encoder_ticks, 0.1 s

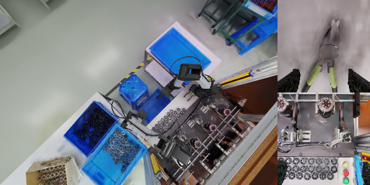R joints 15 78 100 -83 8 13, 279 -170 312, 49 -1 -87, -1 -100 0, 94. L joints 31 81 40 -49 0 -68, 173 326 19, 0 0 -100, 99 15 0, 62. Camera -31 -166 1075, -13 12 -98, 69 73 0
2217,2932,3183,1098,2142,2201,94,2402,2966,2501,1491,2047,1271,62

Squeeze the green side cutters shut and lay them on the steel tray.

2217,2932,3183,1098,2142,2201,94,2401,2946,2528,1445,2048,1271,77
